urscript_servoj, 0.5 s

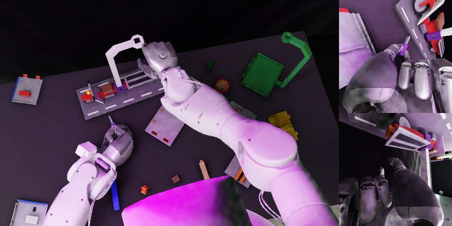R joints 68 -1 1 32 -100 -29 -19, 677 18 97, 56 33 -76, -83 26 -50, 31, tips -50 -74 200, -48 -114 200, -28 -77 98, -6 -78 91, 12 -85 82. L joints 23 -42 43 90 133 -13 9, 476 149 10, 86 15 -49, 22 -97 9, 12, tips -42 87 192, -43 107 193, -26 79 99, -6 81 93, 13 87 83. Camera 172 34 1059, 29 -6 -96, -21 -98 0
servoj([1.1936, -0.0171, 0.0192, 0.5539, -1.7501, -0.5031, -0.3287]) # right
rq_move(170) # right
set_thumb([-0.050, -0.074, 0.200]) # right
set_index([-0.048, -0.114, 0.200]) # right
set_middle([-0.028, -0.077, 0.098]) # right
set_ring([-0.006, -0.078, 0.091]) # right
set_little([0.012, -0.085, 0.082]) # right
servoj([0.4009, -0.7295, 0.7497, 1.5793, 2.3159, -0.2348, 0.1559]) # left
rq_move(223) # left
set_thumb([-0.042, 0.087, 0.192]) # left
set_index([-0.043, 0.107, 0.193]) # left
set_middle([-0.026, 0.079, 0.099]) # left
set_ring([-0.006, 0.081, 0.093]) # left
set_little([0.013, 0.087, 0.083]) # left

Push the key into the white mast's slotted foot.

servoj([1.2619, 0.0364, 0.0747, 0.5735, -1.6256, -0.1997, -0.3391]) # right
rq_move(171) # right
servoj([0.4918, -0.6567, 0.8023, 1.5858, 2.3457, -0.2964, 0.3241]) # left
rq_move(255) # left
set_thumb([-0.043, 0.086, 0.192]) # left
